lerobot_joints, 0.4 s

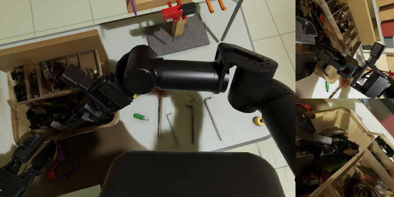R joints -58 -9 80 -86 -91 44 -14, 322 249 42, -2 73 -68, 78 -41 -47, 31. L joints -64 127 -118 -139 47 -18 -12, 245 295 148, 67 -53 -52, -62 -78 0, 18. Camera 156 24 780, 23 -5 -97, -23 -97 0
{"right_j1.pos": -58.5, "right_j2.pos": -9.3, "right_j3.pos": 80.3, "right_j4.pos": -86.0, "right_j5.pos": -91.3, "right_j6.pos": 43.6, "right_j7.pos": -13.7, "right_grip.pos": 37, "left_j1.pos": -63.8, "left_j2.pos": 127.0, "left_j3.pos": -118.3, "left_j4.pos": -138.9, "left_j5.pos": 47.1, "left_j6.pos": -18.0, "left_j7.pos": -11.7, "left_grip.pos": 21}

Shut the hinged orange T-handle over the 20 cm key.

{"right_j1.pos": -63.7, "right_j2.pos": -14.1, "right_j3.pos": 74.9, "right_j4.pos": -95.3, "right_j5.pos": -99.1, "right_j6.pos": 49.8, "right_j7.pos": -19.5, "right_grip.pos": 0, "left_j1.pos": -63.8, "left_j2.pos": 127.0, "left_j3.pos": -118.3, "left_j4.pos": -138.9, "left_j5.pos": 47.1, "left_j6.pos": -18.0, "left_j7.pos": -11.7, "left_grip.pos": 22}
